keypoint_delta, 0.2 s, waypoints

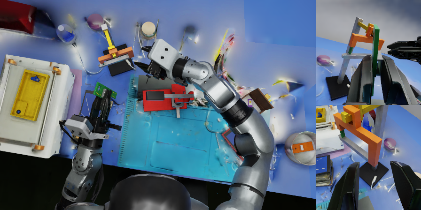R -36 672 217, -82 41 40, 44 2 90, 35. L -125 657 119, 24 -10 96, 90 -34 -26, 9. Camera 873, 1 99 14, 100 -1 0

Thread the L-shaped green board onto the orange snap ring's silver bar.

R492501504499505493502505502 L491504500481509506497501499
